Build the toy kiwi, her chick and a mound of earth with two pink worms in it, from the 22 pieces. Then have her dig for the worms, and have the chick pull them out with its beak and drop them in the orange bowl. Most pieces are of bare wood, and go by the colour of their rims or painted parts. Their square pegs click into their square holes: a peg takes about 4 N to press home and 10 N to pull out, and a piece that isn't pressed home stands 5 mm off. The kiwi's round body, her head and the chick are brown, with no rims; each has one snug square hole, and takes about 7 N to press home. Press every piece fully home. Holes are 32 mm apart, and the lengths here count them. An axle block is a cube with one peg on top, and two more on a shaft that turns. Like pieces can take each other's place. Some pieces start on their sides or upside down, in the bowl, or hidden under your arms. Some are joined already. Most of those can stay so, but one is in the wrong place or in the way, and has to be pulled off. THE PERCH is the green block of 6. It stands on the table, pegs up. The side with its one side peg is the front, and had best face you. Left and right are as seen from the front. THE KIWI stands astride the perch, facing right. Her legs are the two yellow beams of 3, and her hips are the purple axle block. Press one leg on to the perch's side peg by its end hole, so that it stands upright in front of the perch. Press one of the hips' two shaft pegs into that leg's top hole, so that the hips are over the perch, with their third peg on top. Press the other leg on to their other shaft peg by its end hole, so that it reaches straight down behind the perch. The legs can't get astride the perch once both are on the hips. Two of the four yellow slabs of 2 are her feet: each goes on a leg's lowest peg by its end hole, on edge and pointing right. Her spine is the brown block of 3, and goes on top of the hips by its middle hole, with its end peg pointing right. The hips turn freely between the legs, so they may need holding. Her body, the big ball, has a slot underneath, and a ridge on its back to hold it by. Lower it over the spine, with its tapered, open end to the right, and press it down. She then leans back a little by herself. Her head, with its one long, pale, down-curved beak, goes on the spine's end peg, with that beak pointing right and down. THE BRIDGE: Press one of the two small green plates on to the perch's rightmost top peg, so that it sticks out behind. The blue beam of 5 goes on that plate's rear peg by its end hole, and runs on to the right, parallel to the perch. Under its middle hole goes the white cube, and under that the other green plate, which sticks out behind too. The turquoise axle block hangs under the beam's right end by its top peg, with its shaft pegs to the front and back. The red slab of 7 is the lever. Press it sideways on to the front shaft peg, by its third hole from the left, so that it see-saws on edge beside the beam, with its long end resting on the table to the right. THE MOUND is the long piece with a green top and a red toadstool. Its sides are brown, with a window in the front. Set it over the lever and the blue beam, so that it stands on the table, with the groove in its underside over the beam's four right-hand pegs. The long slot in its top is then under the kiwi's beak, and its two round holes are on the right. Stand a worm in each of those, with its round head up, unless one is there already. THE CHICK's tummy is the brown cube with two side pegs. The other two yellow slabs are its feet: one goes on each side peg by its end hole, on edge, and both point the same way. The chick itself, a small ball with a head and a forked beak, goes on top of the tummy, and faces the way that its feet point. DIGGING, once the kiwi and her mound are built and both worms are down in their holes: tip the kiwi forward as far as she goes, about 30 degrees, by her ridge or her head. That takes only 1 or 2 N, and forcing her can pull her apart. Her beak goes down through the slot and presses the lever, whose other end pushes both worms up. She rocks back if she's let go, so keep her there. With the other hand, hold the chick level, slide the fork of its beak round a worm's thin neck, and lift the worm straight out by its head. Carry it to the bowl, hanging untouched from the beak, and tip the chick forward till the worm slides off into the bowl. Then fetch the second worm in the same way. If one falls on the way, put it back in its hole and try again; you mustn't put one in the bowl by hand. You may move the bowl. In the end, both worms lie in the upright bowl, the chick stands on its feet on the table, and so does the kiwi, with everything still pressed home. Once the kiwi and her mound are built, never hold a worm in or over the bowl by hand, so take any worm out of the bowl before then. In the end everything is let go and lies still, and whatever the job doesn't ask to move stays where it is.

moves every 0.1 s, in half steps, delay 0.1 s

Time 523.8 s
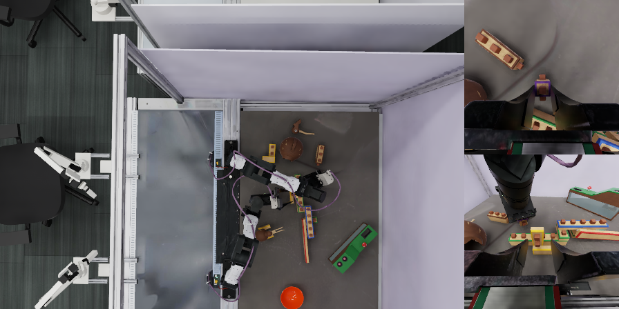C588 R560982211600500509509500400051 L594997234561572533548500412031

L496524500
L496524500
L496530500
L496534502
